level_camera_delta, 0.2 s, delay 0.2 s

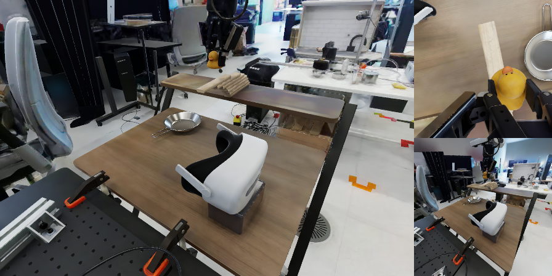R 18 150 606, -14 98 -12, -69 -1 73, 36. Camera 404, -2 55 84, 100 4 0

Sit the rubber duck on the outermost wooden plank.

R504500503499501499464
